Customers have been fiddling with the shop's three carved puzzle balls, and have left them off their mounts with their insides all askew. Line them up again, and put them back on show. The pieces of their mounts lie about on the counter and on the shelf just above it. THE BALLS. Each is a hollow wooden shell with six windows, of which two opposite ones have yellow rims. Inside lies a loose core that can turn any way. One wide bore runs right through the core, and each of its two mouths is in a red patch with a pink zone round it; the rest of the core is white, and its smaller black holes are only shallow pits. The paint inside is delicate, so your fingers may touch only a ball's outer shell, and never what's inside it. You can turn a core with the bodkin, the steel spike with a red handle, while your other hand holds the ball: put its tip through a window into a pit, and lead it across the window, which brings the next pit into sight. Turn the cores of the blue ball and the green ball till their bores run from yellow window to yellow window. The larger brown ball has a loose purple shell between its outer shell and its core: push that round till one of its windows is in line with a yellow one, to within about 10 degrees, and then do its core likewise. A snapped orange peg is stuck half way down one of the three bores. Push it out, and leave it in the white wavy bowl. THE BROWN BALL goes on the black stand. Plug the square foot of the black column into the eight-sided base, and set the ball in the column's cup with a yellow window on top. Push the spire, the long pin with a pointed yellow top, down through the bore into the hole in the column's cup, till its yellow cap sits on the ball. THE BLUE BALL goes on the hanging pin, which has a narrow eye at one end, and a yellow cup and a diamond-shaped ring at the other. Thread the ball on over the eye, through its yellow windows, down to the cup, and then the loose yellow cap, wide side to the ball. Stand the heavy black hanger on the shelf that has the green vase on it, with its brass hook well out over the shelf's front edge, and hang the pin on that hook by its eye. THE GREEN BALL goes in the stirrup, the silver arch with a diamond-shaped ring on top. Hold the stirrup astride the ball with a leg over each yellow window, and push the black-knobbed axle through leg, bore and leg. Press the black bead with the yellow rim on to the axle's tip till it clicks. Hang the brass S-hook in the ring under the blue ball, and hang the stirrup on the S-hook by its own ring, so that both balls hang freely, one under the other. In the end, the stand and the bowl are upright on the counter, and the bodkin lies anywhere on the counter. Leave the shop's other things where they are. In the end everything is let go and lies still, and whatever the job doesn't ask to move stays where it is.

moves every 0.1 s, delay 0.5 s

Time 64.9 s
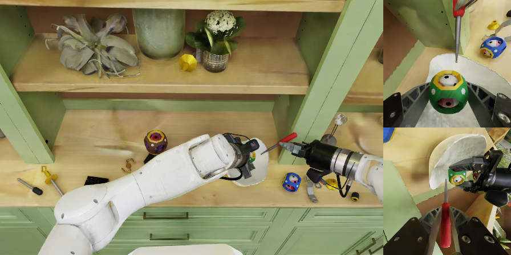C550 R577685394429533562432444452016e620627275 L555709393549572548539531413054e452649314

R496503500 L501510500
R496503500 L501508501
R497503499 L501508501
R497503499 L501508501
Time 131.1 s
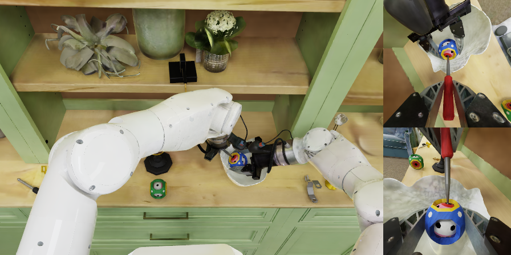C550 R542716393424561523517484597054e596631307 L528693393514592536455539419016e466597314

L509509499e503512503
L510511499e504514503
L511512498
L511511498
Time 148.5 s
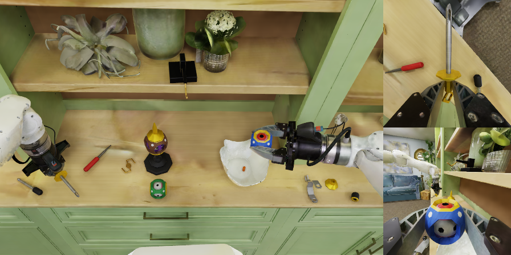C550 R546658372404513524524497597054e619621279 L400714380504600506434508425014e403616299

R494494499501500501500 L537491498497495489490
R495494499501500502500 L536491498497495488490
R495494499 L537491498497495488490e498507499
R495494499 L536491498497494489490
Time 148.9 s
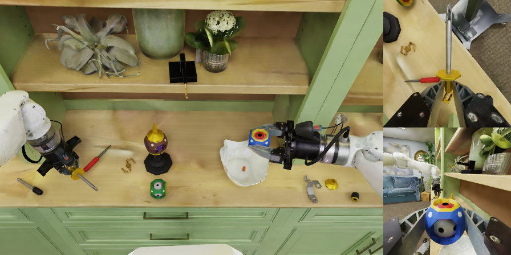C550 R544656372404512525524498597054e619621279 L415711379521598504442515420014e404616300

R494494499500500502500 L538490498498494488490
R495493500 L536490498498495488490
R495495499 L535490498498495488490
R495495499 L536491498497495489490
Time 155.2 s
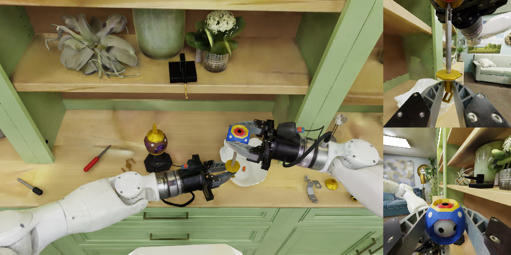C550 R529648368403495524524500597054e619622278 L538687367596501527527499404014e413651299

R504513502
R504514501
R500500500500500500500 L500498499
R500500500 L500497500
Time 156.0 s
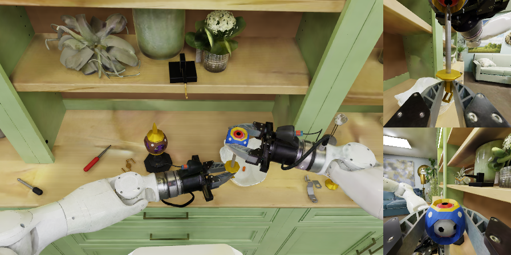C550 R528649368403494524524499597054e618623279 L538688368596502528528499404014e413651299

R502502500499500498500 L500503500
R502502500499500497500 L500502500
R503499501499500497500
R502500500499500497500
R502500500499500497500
R501502500
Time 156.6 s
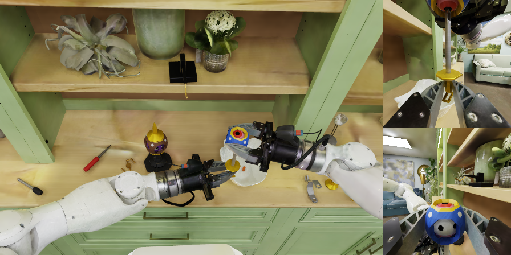C550 R528650368403495523523500597054e619622279 L538686367596501527527499404014e413651299

R500504500
R500507500
R500509500
R502508501
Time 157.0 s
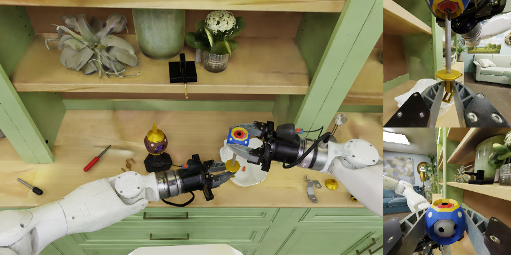C550 R529650368403499524524500597054e619622279 L538687367596501527527499404014e413651299

R502508502
R502508502
R502509502
R503509502
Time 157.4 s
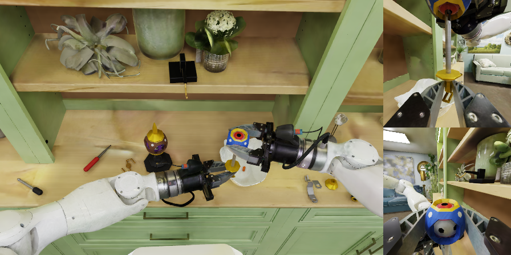C550 R529652368403499523523500597054e619622279 L538687368596501527527499404014e413651299

R502509501
R502509501
R502509501
R502509501
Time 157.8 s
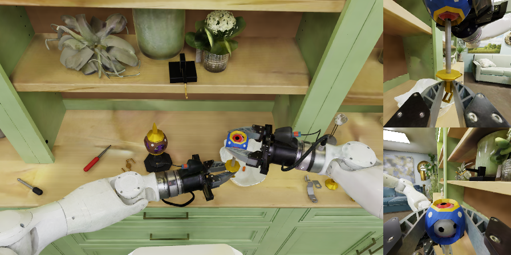C550 R529654368403499523523500597054e618623280 L538687368596501527527499404014e413651299

R502509501
R502510501
R502510501
R501509501
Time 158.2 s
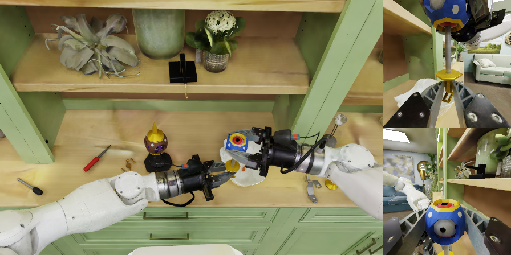C550 R529657368403499523523500597054e618623280 L538687367596501527527499404014e413651299

R501509501
R502509501
R502509501
R502509501
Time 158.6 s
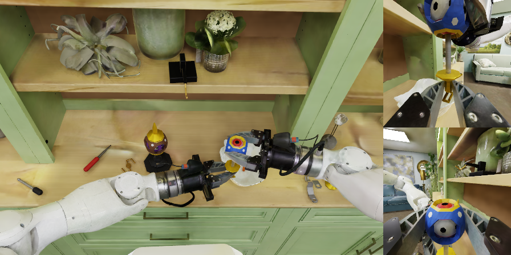C550 R529659368403499523523500597054e618624281 L538687367596501527527499404014e413651299

R502509501
R502509501
R502509501
R502509501
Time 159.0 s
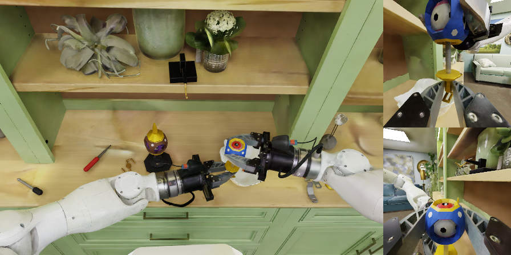C550 R529662368403499523523500597054e617625282 L538687367596501527527499404014e413651299

R502509501
R502509501
R502509501
R502509501
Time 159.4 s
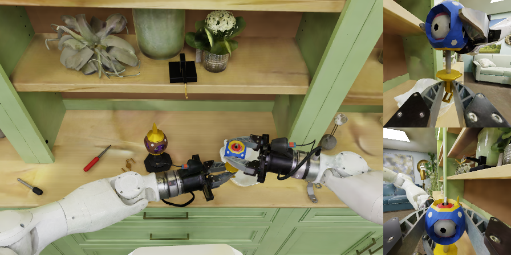C550 R529665368403499523523500597054e617626283 L538687367596501527527499404014e413651299

R502509501
R502509501
R502508501
R502507501
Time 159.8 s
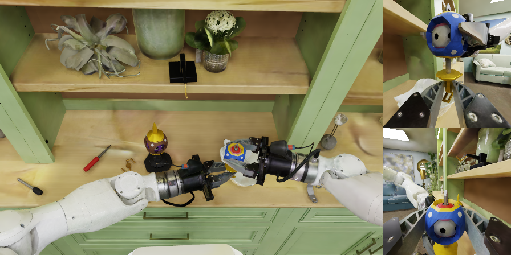C550 R529667368403499523523500597054e616626284 L538687367596501527527499404014e413651299

R502508501
R502508501
R502509501
R502506501500501499522
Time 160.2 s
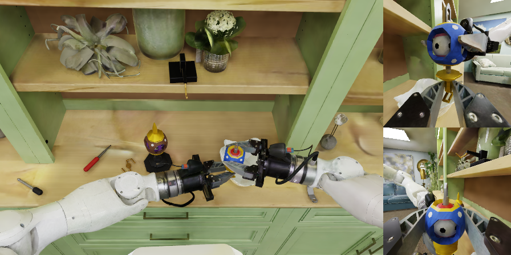C550 R529670368403499523523500597054e615627285 L538687367596501527527499404014e413651299

R502504501500501499522e501504497
R501502500499500499513
hold
hold
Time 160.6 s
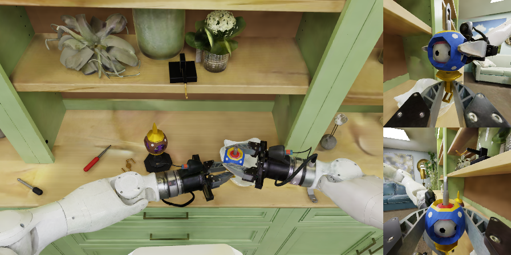C550 R529672368403499523523500597054e615628285 L538687367596501527527499404014e413651299

hold
hold
hold
hold
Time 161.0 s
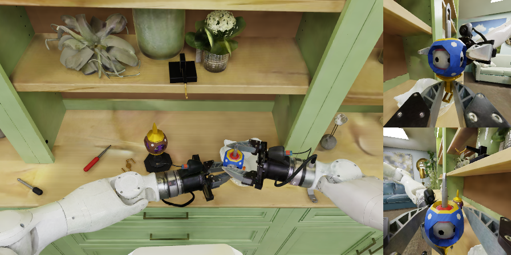C550 R530673368403500524524500597074e615629285 L538687367596502527527499404014e413651299

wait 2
R514499496
R528499492500500499500
R538501495499502496500
R538502497497502494500
R536504501494503490500
R536507505492504487500
R533505509491505486495
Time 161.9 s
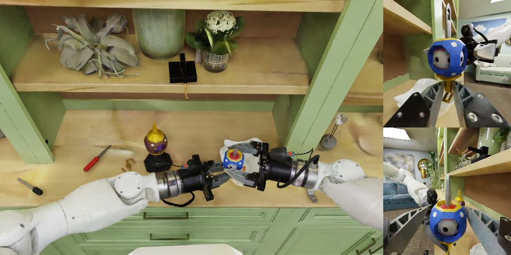C550 R534673366403501522522500597074e616628283 L538687367596501527527499404014e413651299

R531506513490506485495
R529505516491507485491
R527505517491507486493
R528506517491509486490
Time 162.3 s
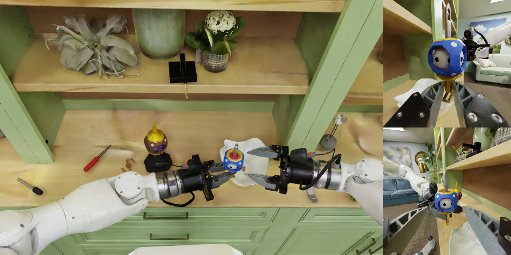C550 R548676364404516524525506597074e619625278 L538687367596501527527499404014e413651299

R529507517491510486493
R529506512491510488491
R529507510491511488494
R532509508492513489490e502501494
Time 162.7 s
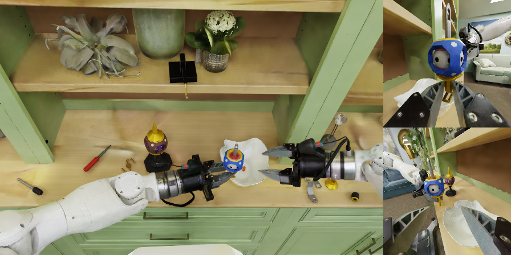C550 R559680369413541527535514593065e620621275 L538687367596501527527499404014e413651299

R530508506492513490493e502502494
R530509505492513491490
R530510505492514491493
R532510504493515492500
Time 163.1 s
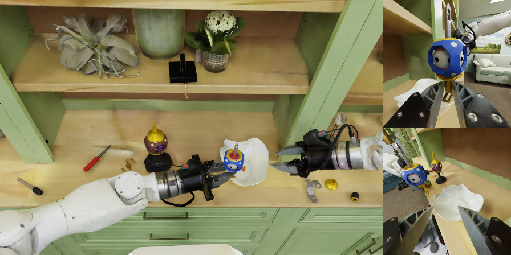C550 R572685374428562532552519583053e620619274 L538687367596501527527499404014e413651299

R532509503493515493500
R533509502493515493500
R533509502494515494500
R533510502494516494500
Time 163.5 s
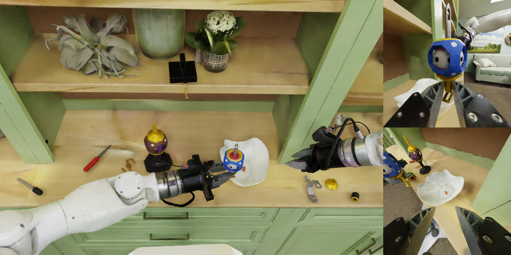C550 R585690376445575536571519568041e621619273 L538687367596501527527499404014e413651299

R536511501494516494500
R535512500494515494500
R535513500495516494500
R533513499496515494500
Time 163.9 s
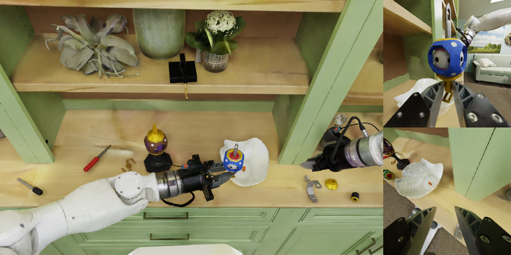C550 R598694377462584538585517549041e621619272 L538687367596501527527499404014e413651299

R533514496496514493500
R520509498498509496500
R516509498498507497500
R520510497498508496500
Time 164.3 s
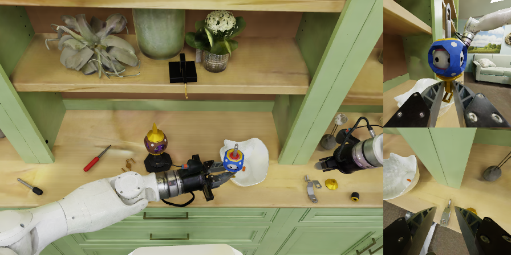C550 R612699377478590537596512527041e621619273 L538687367596501527527499404014e413651299

R520511496498508496500
R512507498499505498500
R508508500499503499500
R506509501
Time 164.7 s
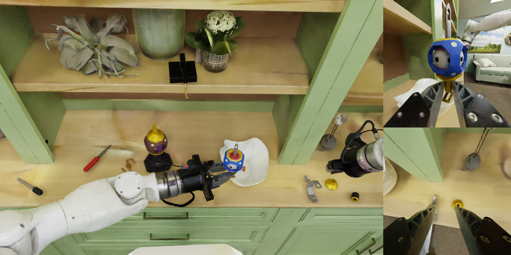C550 R621704376490593536599506512041e621620273 L538687367596501527527499404014e413651299

R506510500500502499500
R506509499
R505508499499502499500
R505507500
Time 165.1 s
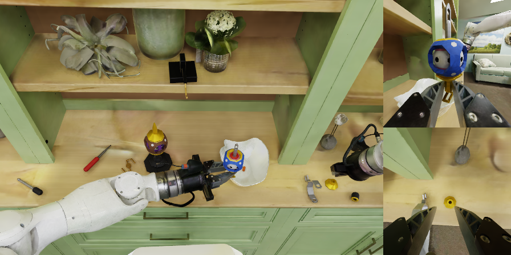C550 R626707375496594535600502505041e621620273 L538687367596501527527499404014e413651299

R505507500
R505507500
R505505500499502499500e499495504
R504503500e499494504
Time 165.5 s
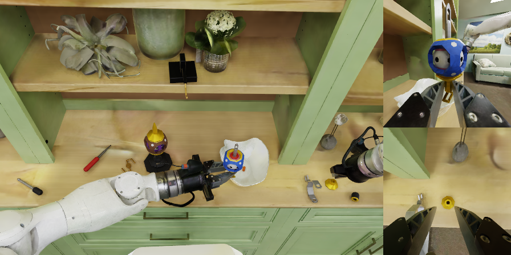C550 R628711375498594535600501503041e621621274 L538687367596501527527499404014e413651299

R504499501
R504499501
R503499501
R502499501
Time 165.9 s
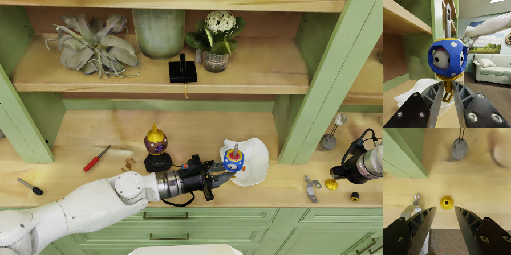C550 R628713375498594534600501502041e620621275 L538687367596501527527499404014e413651299

R502499501
hold
hold
hold
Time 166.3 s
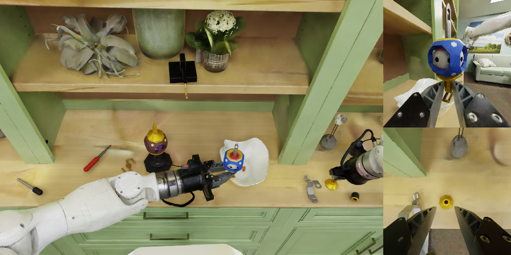C550 R629713375499594533600500502041e620620276 L538687367596501527527499404014e413651299

hold
R499510504500504500500
R499518507500508500500
R498516503500506500500
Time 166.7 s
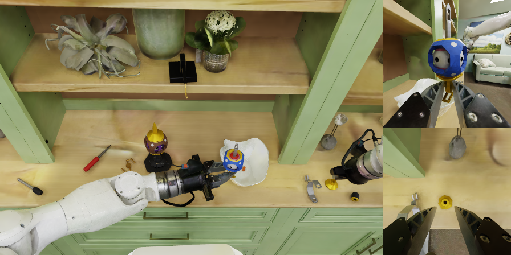C550 R629713375500594534600500501041e620620277 L538687367596501527527499404014e413651299

R500513502
R500513503500502500500
R499514503
R500511501
R500509500
R500508501
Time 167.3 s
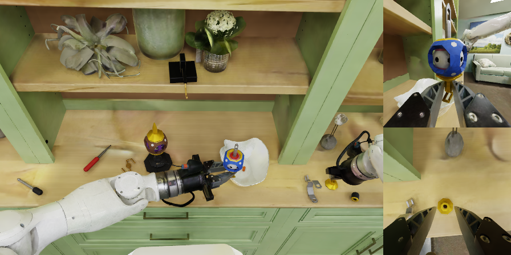C550 R629718378502594535600500493041e619622279 L538687367596501527527499404014e413651299

R500508501e496497508
R500508500e496497508
R502506501
R501506502
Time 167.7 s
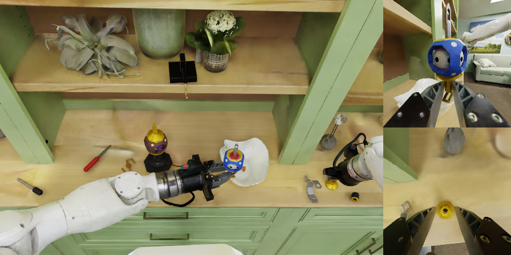C550 R629722379503594535600500492041e617623282 L538687367596501527527499404014e413651299

R500505500499501501469
R500503498499501501469
R500503497499500500481
R499503495499500500490
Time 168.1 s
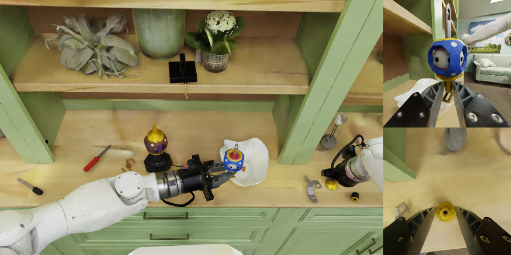C550 R629725380503594534600500492041e616622284 L538687367596501527527499404014e413651299

R500503495499500500490
R499503495499500500490
R499503496
R498503496
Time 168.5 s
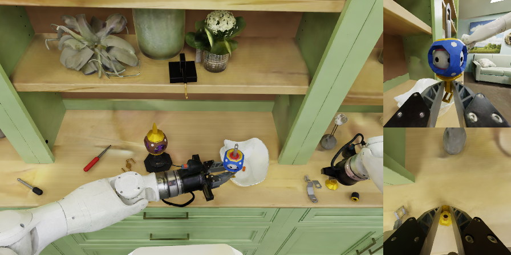C550 R629725381503594535600501491020e616622285 L538687367596501527527499404014e413651299

R498504496
R498504496
R498503496
R498503497
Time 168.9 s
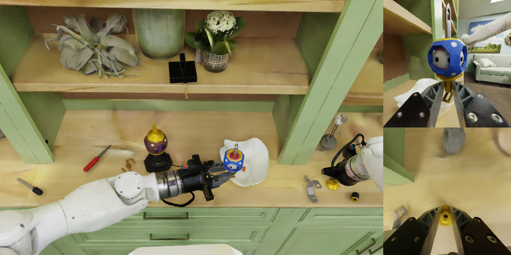C550 R630725381503594535600500491020e616622284 L538687367596501527527499404014e413651299

R499503497
R499503497
R499491497
R498479497
R493468502502496500490
R485462507505491501490
R479463506506488502490
R478463505506487502490
R475466504506487501490
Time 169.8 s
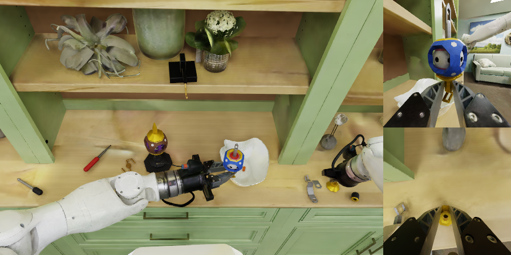C550 R630723378503595532600500491020e617621282 L538687367596501527527499404014e413651299

R472468505507487501490
R469470504506486502490
R470470503506486502490
R470470503505486502490
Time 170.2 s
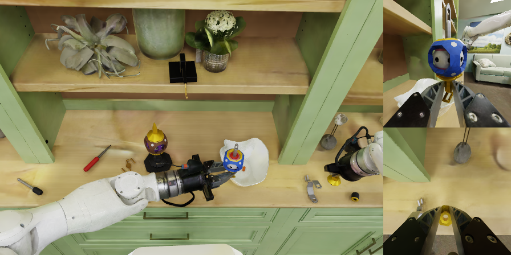C550 R623710378497593537600501506020e620618276 L538687367596501527527499404014e413651299

R470471503504486502490
R468472503504487502490
R467474502503487502490
R467474501502487502490
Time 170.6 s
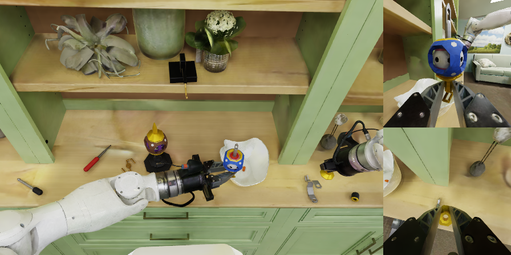C550 R612700378487590542597502526020e622617271 L538687367596501527527499404014e413651299

R468473502502487502490
R469471501502488502490
R471469501502488502490
R472468500501487502490
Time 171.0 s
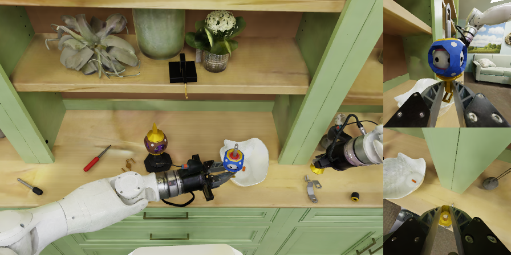C550 R600691377477589540590504544020e622616269 L538687367596501527527499404014e413651299

R474468501501488502490
R477469502500489502490
R477470501500489502490
R476470501500489502490
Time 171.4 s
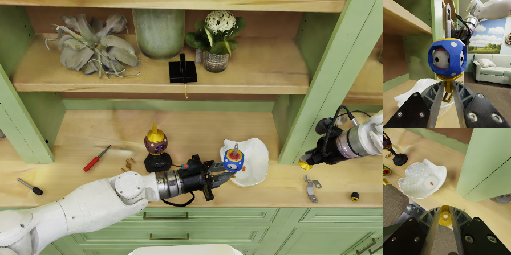C550 R588682375467588535581506559020e621613272 L538687367596501527527499404014e413651299

R476470500500489501490
R476471500500489500490
R475472500501489501490
R474473500501489500490
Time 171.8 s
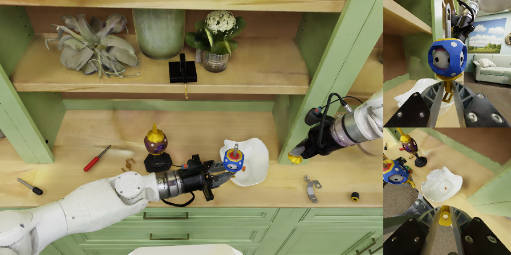C550 R576671373459587527568510572020e619609276 L538687367596501527527499404014e413651299

R474475500501489499490e486476513
R471476500501489498490e484474513
R473478499501490497490
R469481499502490497490
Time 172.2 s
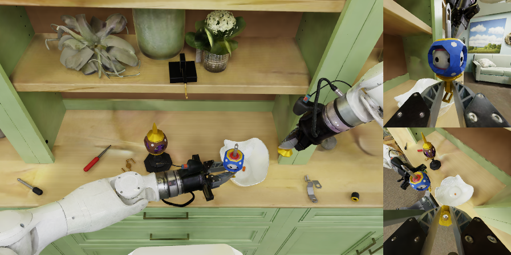C550 R566661371453587518555512583020e615603282 L538687367596501527527499404014e413651299

R468484499503491496490
R479488500503494497490
R480492499503495497490e489483503
R480495499503495496490e487481503
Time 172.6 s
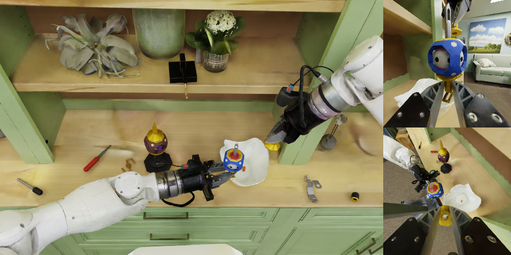C550 R554653369453588510541512590020e610596287 L538687367596501527527499404014e413651299

R480495497502494494490
R485496498502496496490
R487498499502497498490
R488499499502497499490
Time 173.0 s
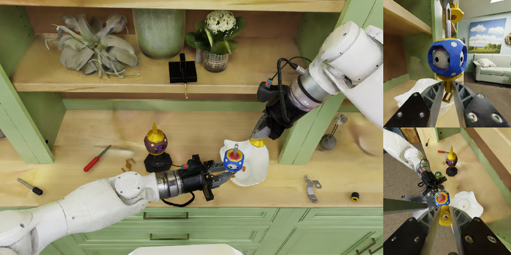C550 R545649369456589509534507594020e605591291 L538687367596501527527499404014e413651299

R489499499501497499490e492489501
R490500499501497499490e491488500
R494499500502498497490
R494499499501498498490
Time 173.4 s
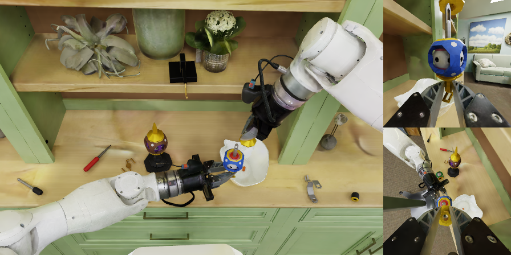C550 R539649368461592509529503596020e601586292 L538687367596501527527499404014e413651299

R492499499
R493499500501498499490
R495499500e495493499
R496498499e497494498
